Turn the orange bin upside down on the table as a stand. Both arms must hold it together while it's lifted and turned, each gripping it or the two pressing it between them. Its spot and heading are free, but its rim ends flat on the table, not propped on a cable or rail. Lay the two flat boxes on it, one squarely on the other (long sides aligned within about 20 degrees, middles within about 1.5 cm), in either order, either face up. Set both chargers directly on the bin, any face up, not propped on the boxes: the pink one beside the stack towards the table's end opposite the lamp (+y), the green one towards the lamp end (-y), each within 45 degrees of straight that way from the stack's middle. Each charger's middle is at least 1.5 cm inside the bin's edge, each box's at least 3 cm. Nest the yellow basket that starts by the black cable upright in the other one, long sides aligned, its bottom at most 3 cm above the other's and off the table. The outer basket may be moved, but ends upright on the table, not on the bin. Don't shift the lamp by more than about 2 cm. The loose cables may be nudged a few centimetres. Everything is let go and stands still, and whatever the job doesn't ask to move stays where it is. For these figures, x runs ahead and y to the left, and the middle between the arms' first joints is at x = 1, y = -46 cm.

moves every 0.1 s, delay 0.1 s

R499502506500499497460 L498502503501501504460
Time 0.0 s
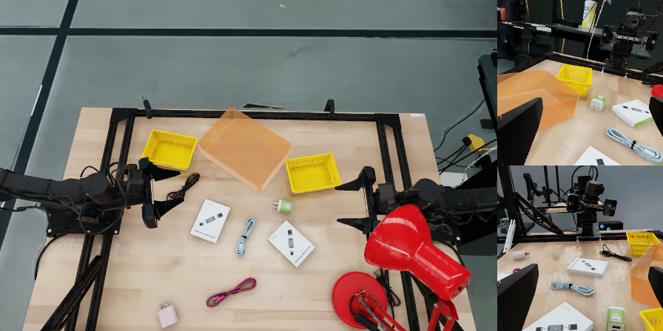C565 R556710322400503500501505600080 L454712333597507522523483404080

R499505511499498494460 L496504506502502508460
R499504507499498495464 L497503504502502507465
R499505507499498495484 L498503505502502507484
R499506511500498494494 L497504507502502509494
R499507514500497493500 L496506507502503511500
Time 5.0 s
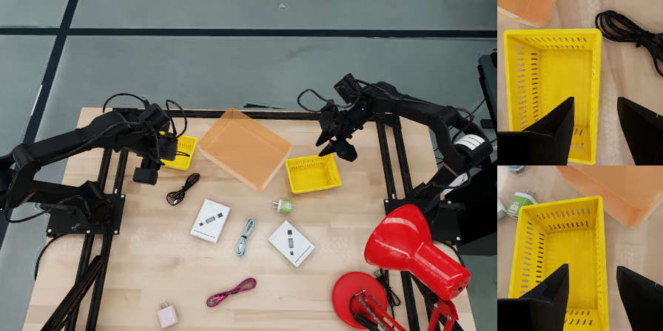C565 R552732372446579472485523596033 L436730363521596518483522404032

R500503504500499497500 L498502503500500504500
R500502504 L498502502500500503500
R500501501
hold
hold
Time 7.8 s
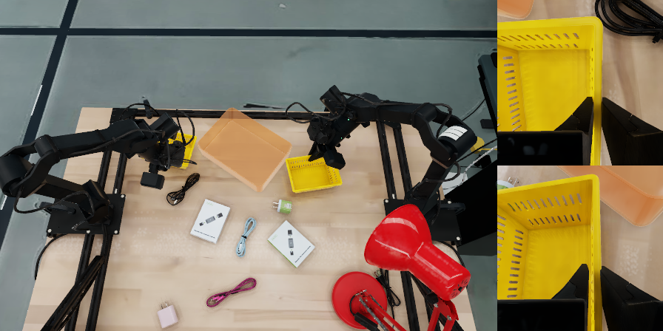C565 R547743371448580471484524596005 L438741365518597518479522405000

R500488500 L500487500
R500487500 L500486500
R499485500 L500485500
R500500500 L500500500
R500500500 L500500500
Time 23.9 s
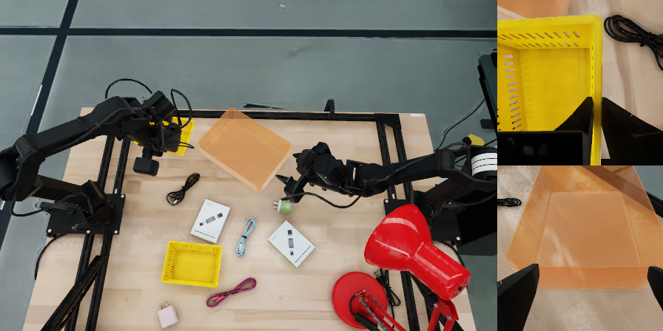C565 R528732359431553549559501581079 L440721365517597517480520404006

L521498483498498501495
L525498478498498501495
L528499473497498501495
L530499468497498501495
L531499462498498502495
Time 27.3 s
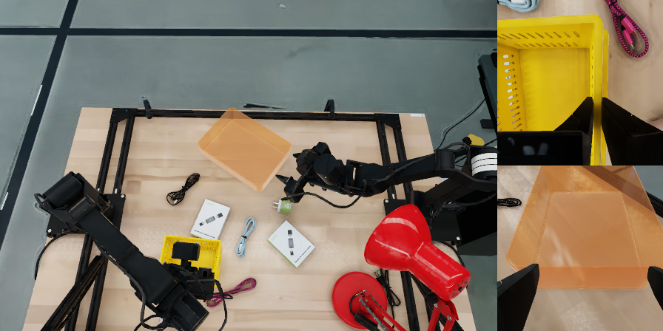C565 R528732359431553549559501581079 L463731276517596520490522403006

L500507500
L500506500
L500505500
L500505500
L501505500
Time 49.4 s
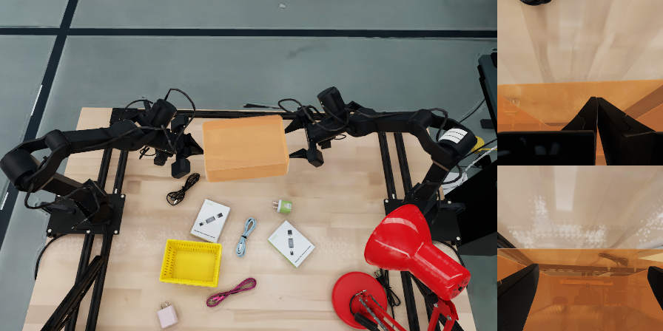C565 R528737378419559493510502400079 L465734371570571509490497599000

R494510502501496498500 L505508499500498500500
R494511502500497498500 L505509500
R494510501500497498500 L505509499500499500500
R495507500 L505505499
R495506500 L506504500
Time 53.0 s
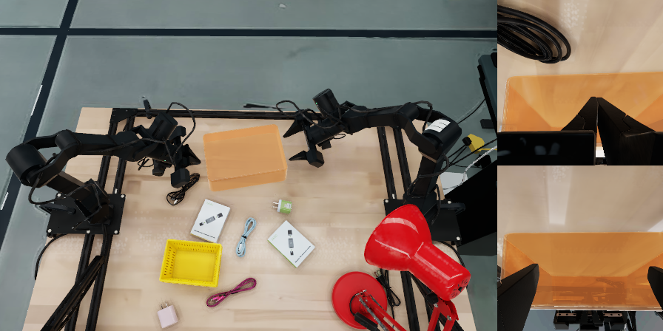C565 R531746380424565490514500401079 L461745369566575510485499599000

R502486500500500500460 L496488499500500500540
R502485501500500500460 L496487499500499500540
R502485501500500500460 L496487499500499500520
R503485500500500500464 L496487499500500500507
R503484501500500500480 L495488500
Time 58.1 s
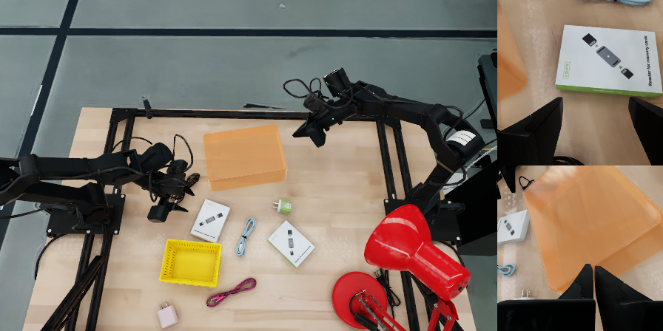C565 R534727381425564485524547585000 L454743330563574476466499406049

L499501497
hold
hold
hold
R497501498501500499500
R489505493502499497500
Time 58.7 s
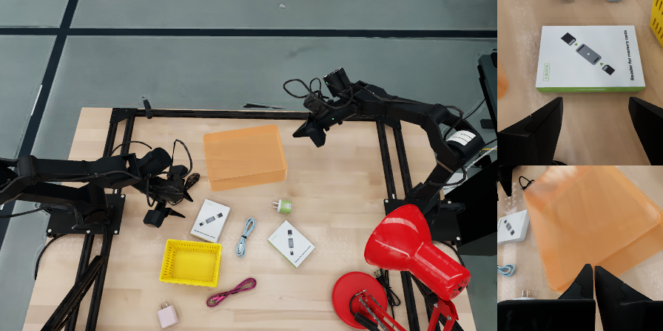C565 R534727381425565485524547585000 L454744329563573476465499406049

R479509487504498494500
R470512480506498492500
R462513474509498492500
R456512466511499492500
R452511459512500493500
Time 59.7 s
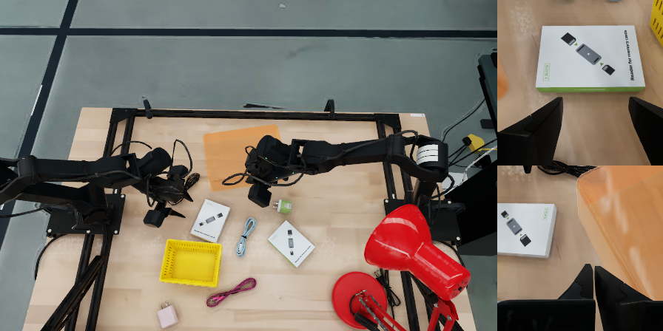C565 R496735341437577509525510596000 L454744329563574476465499406049

R477493440508502507500
R484494449506502507500
R491495460504501505500
R495497477503501503500
R498498492
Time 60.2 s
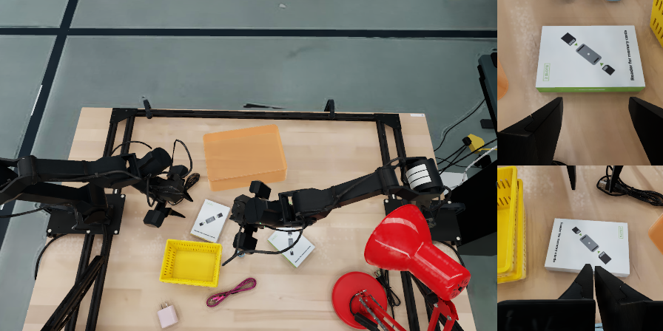C565 R488732318430569517526502596000 L454744329563574476465499406049

hold
hold
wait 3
R499506500 L501504499
R498512500 L502508499
R498516500 L502510499
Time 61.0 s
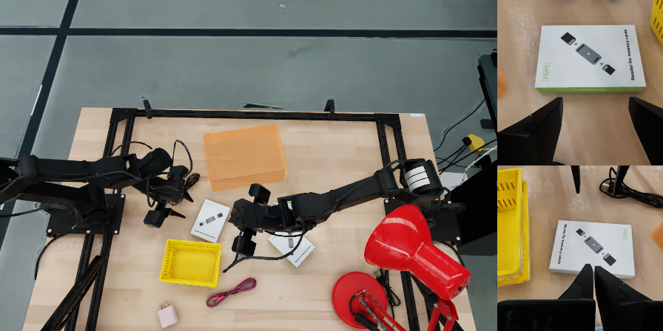C565 R487734318430568519527501596000 L454745329563573476465499406049

R499511500 L501507499
R499512501499499499500 L502508499
R498513501 L503509500
R498515502 L502510499
R498515501 L502510499
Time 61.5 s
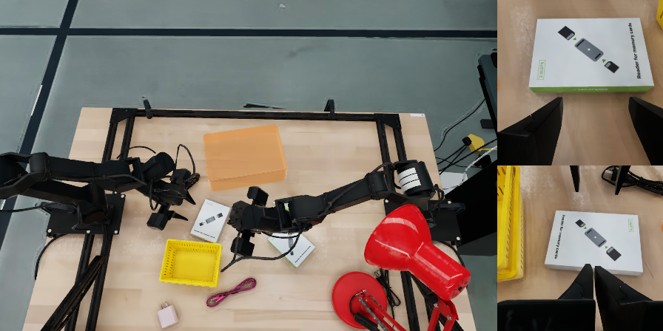C565 R487741318430569518527502596000 L455749328564573476465499406049

R498515500 L503510499
R499512501 L502508499
R499512501 L502506499
R498514501500499499500 L501506500
R498516501 L502505500
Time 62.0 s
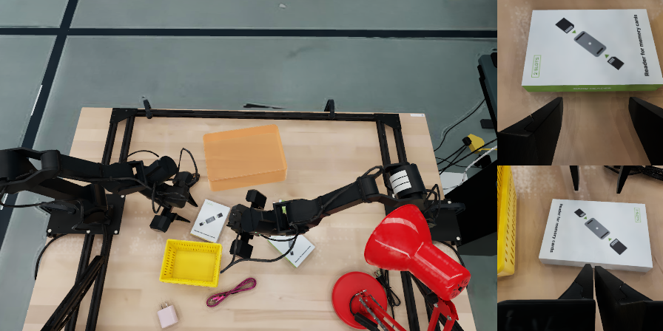C565 R486747318430569517526502596000 L457752328563573476465499406049

R498516501 L501506499
R498515501 L501505499
R498512501 L501504500
R497511500 L503503500
R496511501500499499500 L504502498
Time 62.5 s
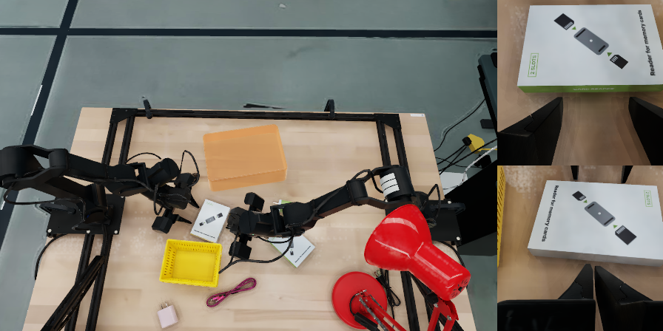C565 R485754319430570517526502597000 L457755328563574476465499406049

R494506503 L505501498
R493502503 L506500498
R491496503500501501500 L507497499501500499500
R492493505500501502500 L508494500501500497500
R495490504 L505491500
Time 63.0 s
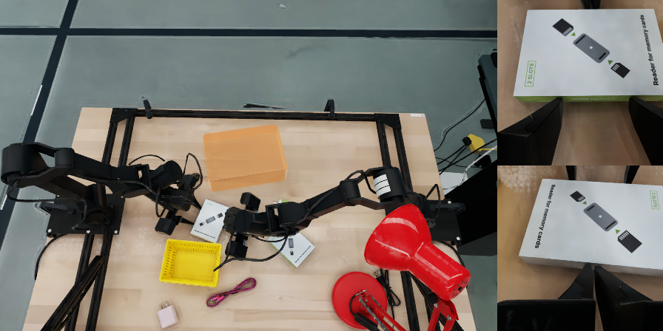C565 R482755319431571517525502597000 L459755327563574476465500406049

R497487502 L503488500
R498484502 L503483500
R498481502 L503481500
R497481502 L503481500
R498483502 L503484500
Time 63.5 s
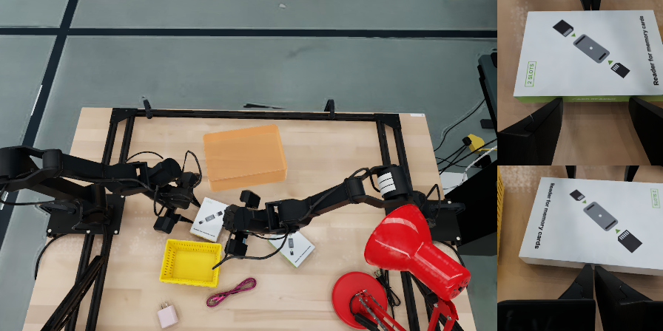C565 R482750320432571517525502597000 L459749327563574477466500406049

R498490502 L503490500
R497494502 L504494500
R497495502 L503496500
R497495502 L503496500
R497495502 L504496500
R497496502 L503496500
R497495502 L503496500
R497496502 L503496500
R497495502 L503496500
R497496502 L503496500
R497495502 L503496500
R497496502 L503496500
R497495502 L503496500
R500491503 L505491500
R503485504 L508485501
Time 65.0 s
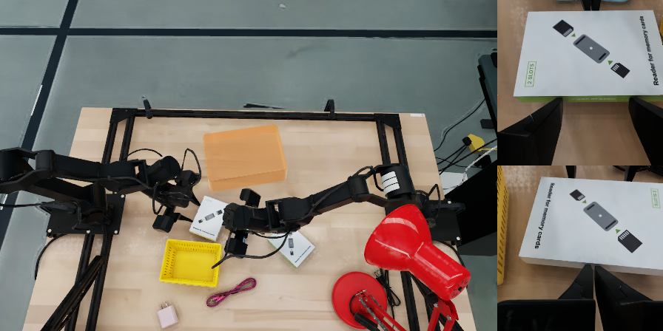C565 R483748320431571516525502597000 L459747327563574477466500406049

R505483504 L509482502500500499500
R504483504 L509482501
R502487504 L507487501
R503488507500500501500 L507488503500499498500
R504487509 L508487505
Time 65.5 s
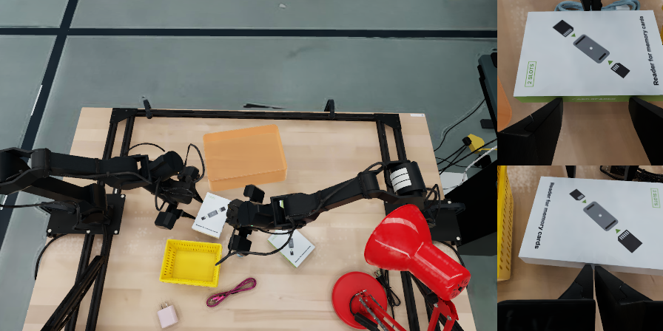C565 R485743321431571516525502597000 L462742328563574477466500406049

R505486510500499502500 L510485507500498499500
R505486510 L510486508
R505486510 L509486507
R505485510 L509485507500499498500
R505486509501500501500 L509485507
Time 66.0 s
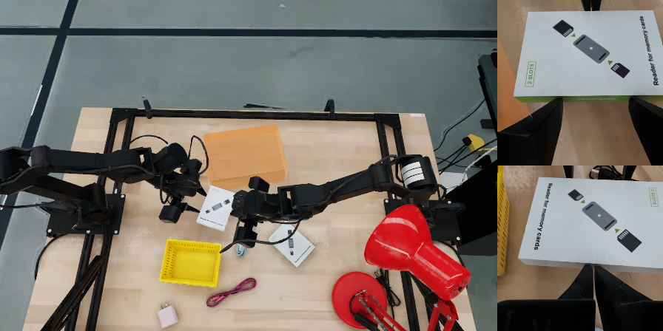C565 R489737325431571515524502597000 L466736331564574479469499405049

R504489511 L509488509500499498500
R504490513 L509490510501499498500
R504491514500499501500 L509491511501498498500
R504491514 L509491511
R504491514 L508491512500499499500
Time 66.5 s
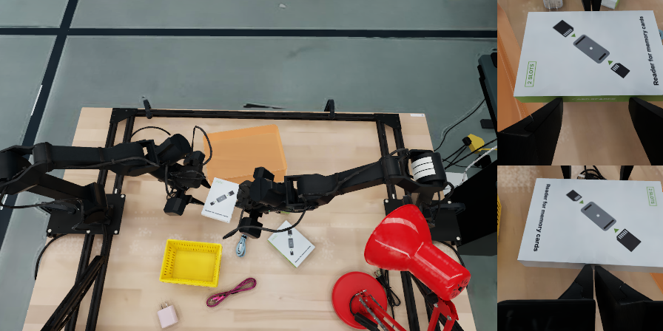C565 R492734331432571515523502597000 L469733336565574481473500404049

R504491513 L508491512
R504491514 L509490511500499499500
R504493514 L508493512501498499500
R503493515500499502500 L508494512
R503495515 L508496512500499499500
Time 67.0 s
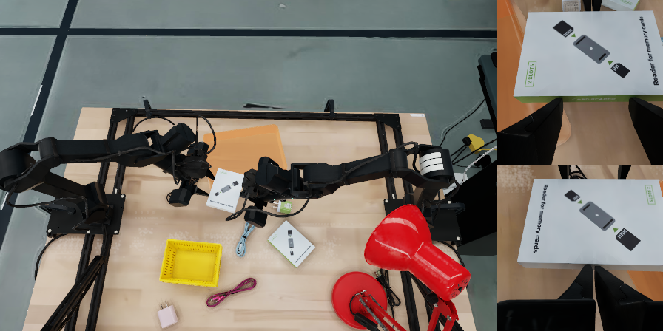C565 R496732338431571515523502597000 L472730342565574484476500403049

R503494514 L508495513500499498500
R503494514 L508495512500499498500
R503495514 L507495513501499499500
R503495514 L508495512501499499500
R500495508 L506496507
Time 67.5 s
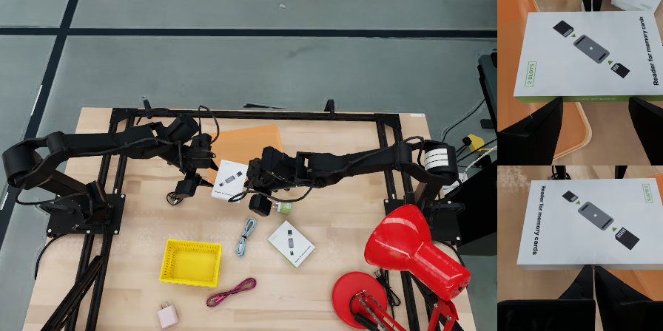C565 R498731345431571514523502597000 L475729349566574486478500402049

R501497509501499501500 L505497507500499499500
R501496512 L506497510
R502497515 L507498512500499498500
R502497514 L507498512
R503498514 L507498512500499499500
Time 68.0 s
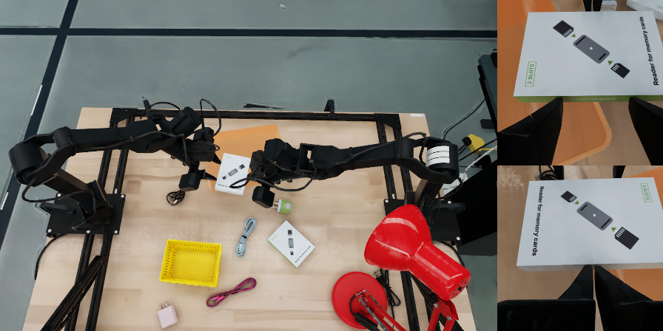C565 R500731350431571514522502597000 L476730354566574487481500402049

R502497514 L507497513
R503497514501499501500 L507497513500499499500
R501497509 L505498507
R500498508 L506499506501499498500
R501499511 L506500509
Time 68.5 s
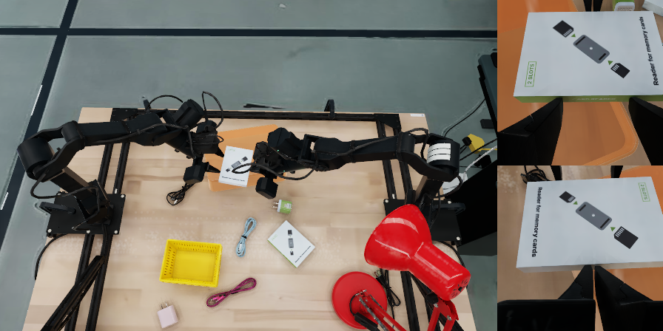C565 R502732356431571514522502598000 L478730359566574489483500401049

R502500514 L506501512500499499500
R502500515500499502500 L507500512
R502501514 L507501511500499499500
R502501514 L507500512
R502500513501499501500 L506501512500499499500
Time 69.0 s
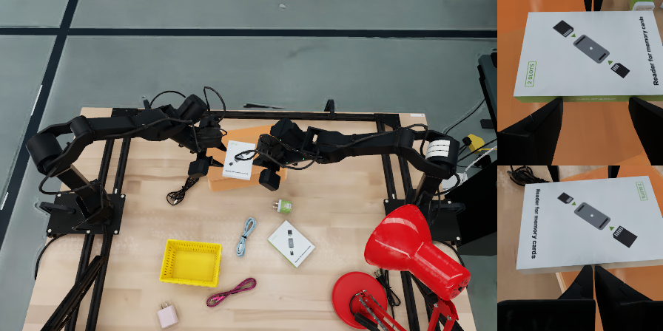C565 R504733363431571513522502598000 L481732365567574491487500401049

R500498508 L505499507
R500499507 L505501506500500499500
R500501509 L505502508500499499500
R501503511500498501500 L506502510
R501501509 L505502508
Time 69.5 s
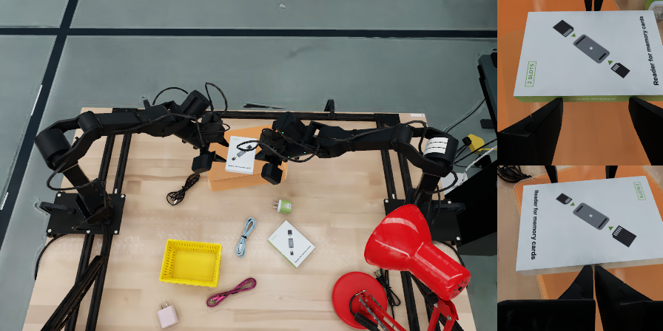C565 R506735368430571513521502598000 L482734370567574492489500401049

R500501509 L505501507501500499500
R500500507 L505501506
R499500506 L505501506501499499500
R499501506 L505502505
R499501505501499501500 L504502504
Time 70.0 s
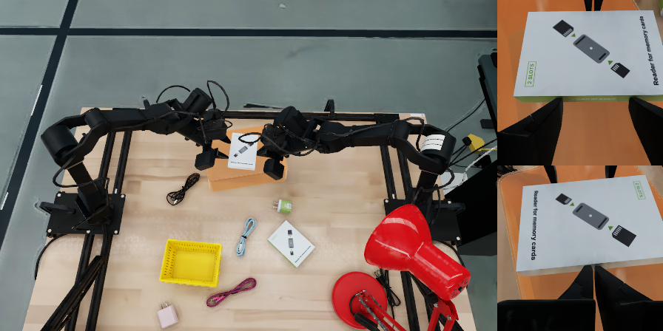C565 R507737372430571512520503598000 L483736373567574494490501400049

R499501504 L504501503
R499500503 L504500503
R499500503 L504501502500500499500
R500501501500499500500 L502500501
R500501500 L500501500499500500500
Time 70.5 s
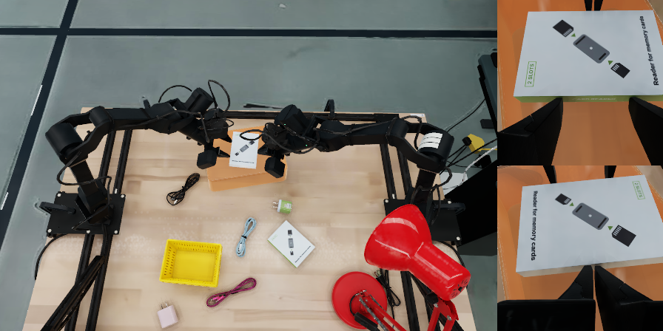C565 R508738374430571512520502598000 L484737375567574494491501400049

R501501500 L499501500
R502502500500500499500 L499501500499499501500
R503503500 L499501500
R503501500 L497500500
R505500500 L495499500
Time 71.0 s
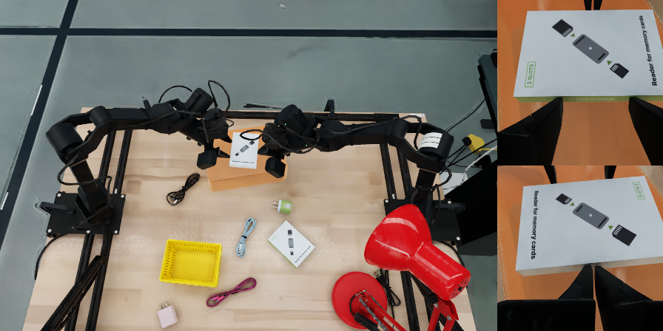C565 R508739374430571512519502598000 L484737375567574494491500400049

R505499500 L495500500
R505499499 L496499500
R503499499 L497500500
hold
hold
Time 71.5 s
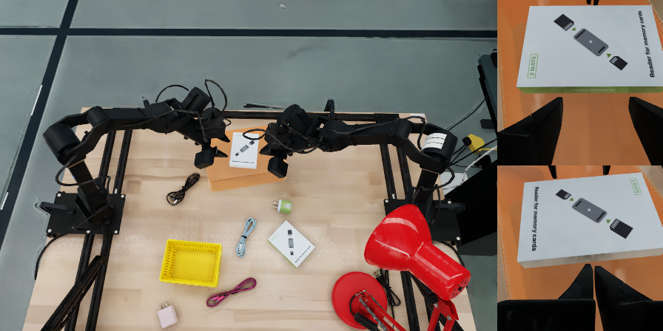C565 R510738374430571512519502598000 L482737375567574494492499400049

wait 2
R502497500 L499494500
R502493500 L498488500
R502491500 L497484500
R502490500 L497485500
R502492500 L498489501
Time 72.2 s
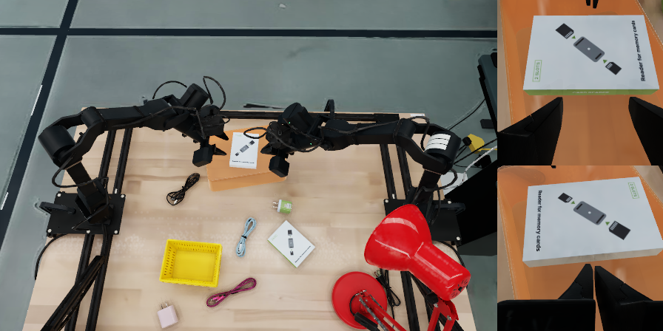C565 R511735373430571512519502598000 L481732375567574494492499400049

R502492500499500500540 L498489501501500500460
R502492500499500500540 L498486500501500500460
R502490500500500500540 L498484501500500500463
R503490500500500500521 L497485500500500500483
R503490500500500500508 L497485501
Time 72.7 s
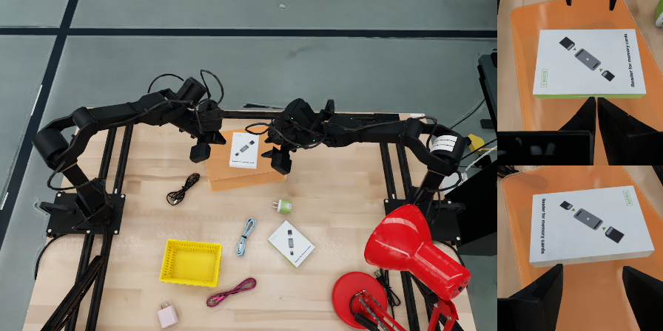C565 R512731373431571511519503598048 L480725375567574494492499400000

R502491500 L497485500
R502490500 L497485500
R502493500 L498490500
R500496500 L499495501
hold
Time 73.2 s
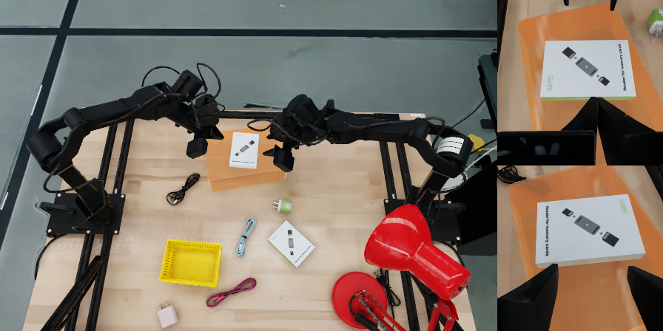C565 R513728373431571511519503598049 L479720375567574494492500400000

hold
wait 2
R501501496500497500500
R506505482501491498500
R513510464502483495500
R519514448502476494500
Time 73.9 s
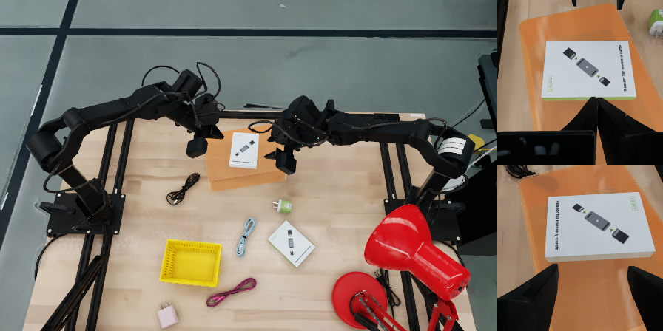C565 R514729369431572506511502599049 L479720375567574494492500400000

R526516439501470494500
R533517434501466495500
R538515433501465497500
R541513435500466498500
R541511443498469499500
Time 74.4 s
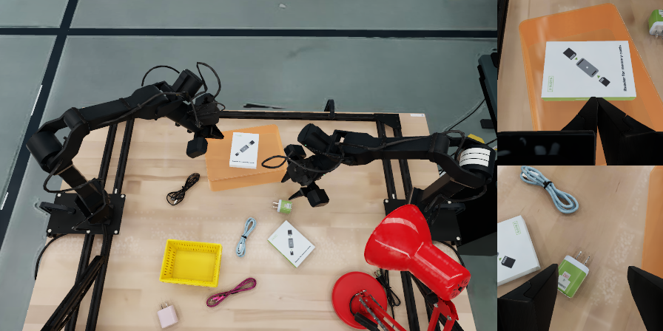C565 R531736334445577469452501588049 L479720375567574494492500400000

R538509453498474501500
R530506465498480502500
R519504479499488501500
R508501491499495500500
R502500498
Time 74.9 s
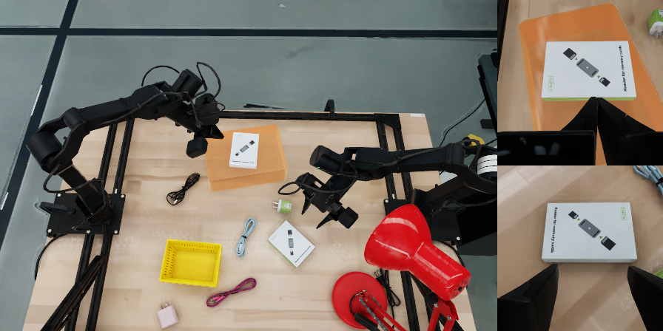C565 R543738319456575451428503570049 L479720375567574494492500400000

hold
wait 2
L501501500
L504502497499499501500
L508505495497497504500
L514507493497496505500
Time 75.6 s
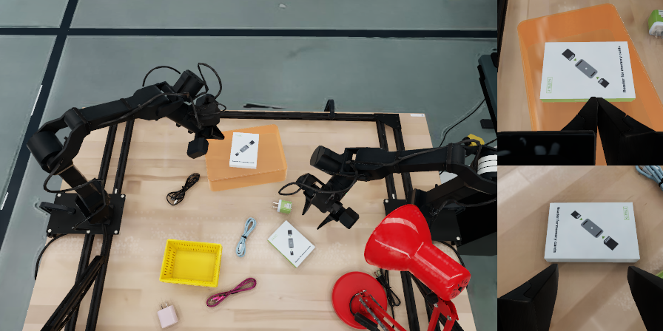C565 R543738319456575451428503570049 L480720374566575494492499400000

L517508489496494507500
L520510486496492508500
L524510484496491508500
L526511480497490509500
L528512475498488509500
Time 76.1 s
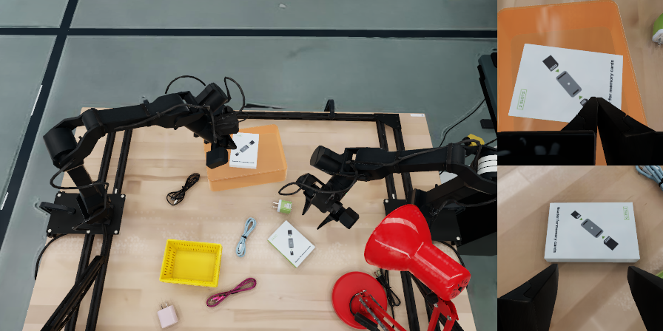C565 R543738319456575451428503570049 L491725366555583498506493400000

L528513471499487509500
L529513468499486508500
L529511465501486506500
L528511461502485505500
L526510457503485503500
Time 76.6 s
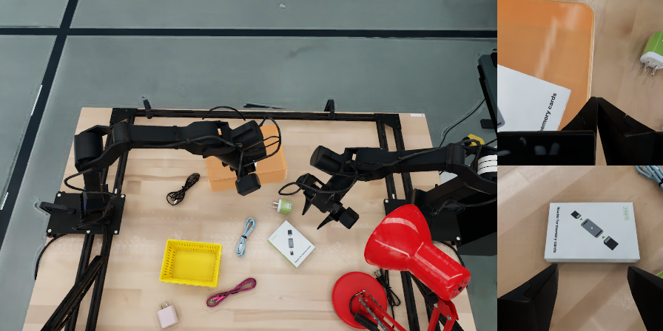C565 R543738319456575451428503570049 L505731349543590512530498405000

L524510454504485501500
L523508452505486498500
L520507450506487497500
L516506449506487495500
L513504449505488493500
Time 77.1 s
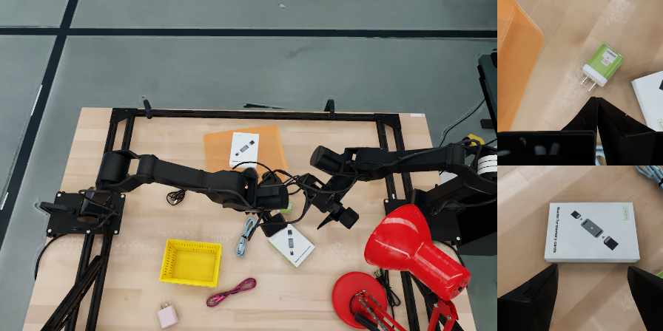C565 R543738319456575451428503570049 L516735324541586531552506415000

L510503451504490492500
L507502453504491491500
L504502456504492491500
L502501460503493491500
L500500465502495492500
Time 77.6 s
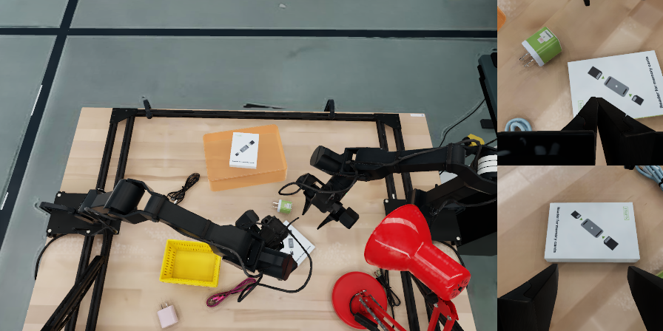C565 R543738319456575451428503570049 L519736301548576544565503424000

L500500473502496493500
L499500480501498494500
L500500489501498496500
L500501495
hold
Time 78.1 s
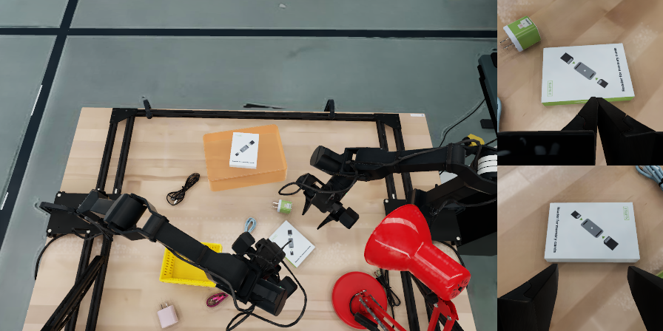C565 R543738319456575451428503570049 L519736292553570548568500426000

hold
hold
hold
R499506499 L501507501500501501500
R498511498 L502512501
R498514498 L502514502
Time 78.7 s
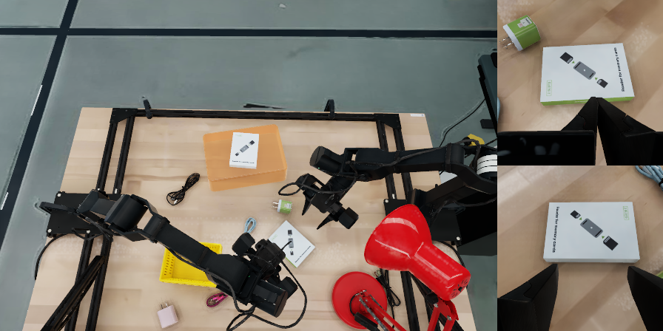C565 R542740318456575451428503569049 L519738293552571548567500426000

R498514498 L502514502499501500500
R498514498 L502514501
R498515499 L502515502
R499515498 L502514502500501501500
R499513498 L501513501
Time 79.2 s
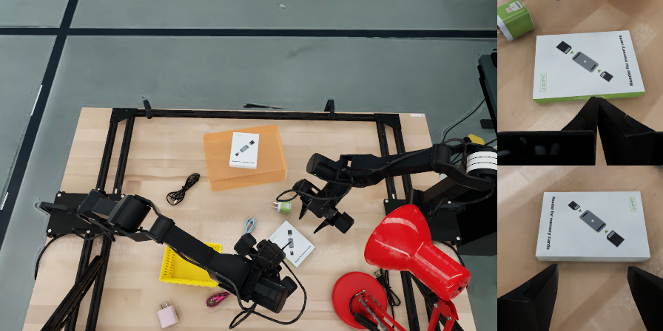C565 R542746318456575451428503569049 L520745293553571546567499425000

R498513498 L502513501
R498513498 L502514502500501500500
R498514498 L502515502
R498514498 L502515502500502501500
R499511498 L502510501
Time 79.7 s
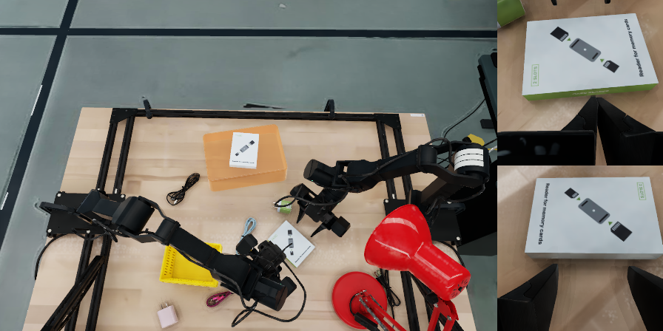C565 R540753316456575451428503569049 L521752294553572545565500424000

R498506498 L503506502
R497504497 L503505503
R496503496 L504503504
R495501495 L505500505
R495499496500500501500 L505498507500499499500
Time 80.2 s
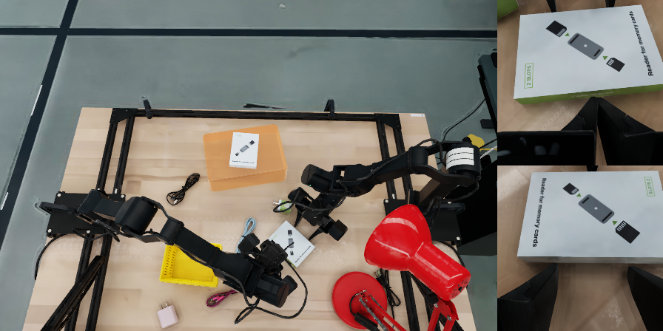C565 R539756315456575451428503569049 L522754296553572545564500424000

R496497497500500502500 L504498508
R497497497500499502500 L504498509500498499500
R497493498 L503494508
R498489498 L502489506
R498485499 L502485506
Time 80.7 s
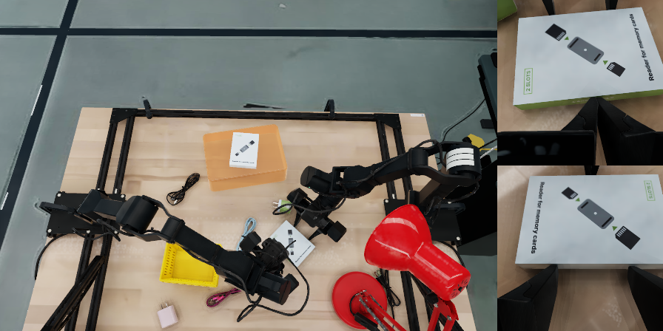C565 R539754315456576452429502570049 L523753296553573544564500423000

R498482498 L502482505
R498482498 L502482505
R498485498 L501485506
R498491498 L502491506
R498496498 L502496505
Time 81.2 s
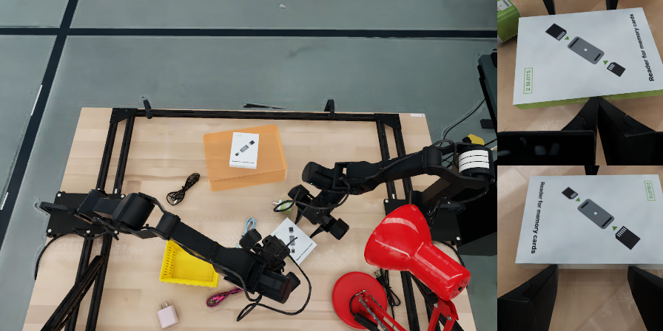C565 R539749315456576452429502570049 L523747296553573544564500423000

R498498498 L502497506
R498497498 L502498506
R498497498 L502498505
R498497498 L502498505
R498497498 L502498506
R498498498 L502498506
R498498498 L502498506
R499498498 L502497505
R498497498 L502498505
R498497498 L502498506
R498497498 L502498506
R498497498 L502497505
R498496499499501501500 L501496507501501499500
R498494500499503501500 L500495509501503499500
R498492503499505501500 L499493513501504499500
R497491505499506501500 L497491516501504499500
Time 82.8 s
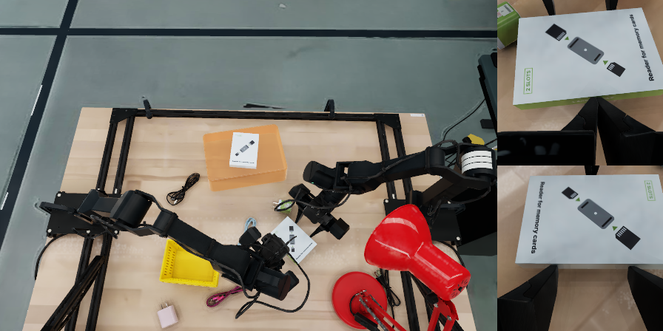C565 R539747315454576454432503573049 L522746298555573542561500421000

R496490506499507502500 L496490517501504498500
R495490505499507502500 L496490516501504498500
R496492504499505501500 L498491514501503499500
R495491505499504501500 L497492514501502499500
R494490506500504502500 L496491515501502498500
